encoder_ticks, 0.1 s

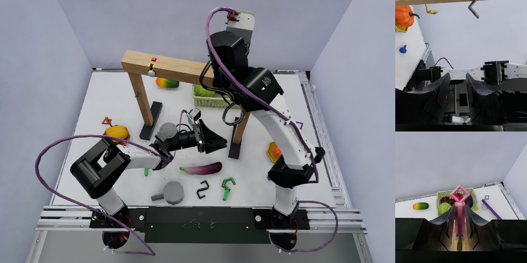R joints 51 109 149 -56 63 15, 365 -86 485, 97 -22 -12, -22 -97 0, 18. L joints -45 95 38 63 35 -92, 214 -75 220, 19 -98 8, -4 8 100, 30. Camera -172 21 944, 51 -1 -86, 0 -100 1
2627,3290,3738,1410,2762,2220,18,1541,3130,2478,2767,2443,1003,30

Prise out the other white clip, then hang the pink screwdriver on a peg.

2627,3274,3706,1422,2755,2226,13,1541,3130,2478,2767,2443,1003,29
